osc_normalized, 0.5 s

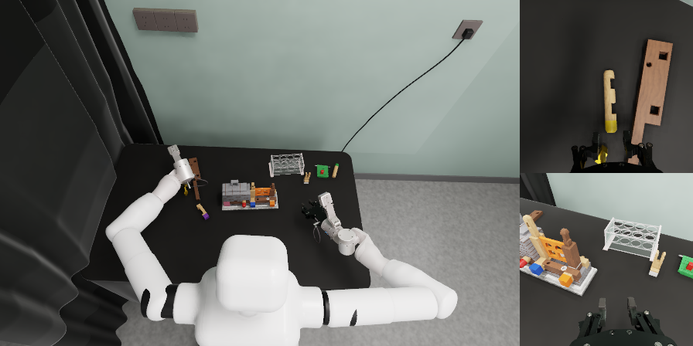R 451 -227 141, 79 45 -42, 50 -87 0, 29. L 586 332 49, 34 20 -92, 50 -87 0, 33. Camera -137 -11 1309, 53 0 -85, 3 -100 3

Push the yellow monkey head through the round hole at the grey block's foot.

[0.000, 0.000, 0.000, 0.000, 0.000, 0.000, 0.16, 0.043, 0.023, -0.129, 0.000, -0.001, -0.004, 0.09]
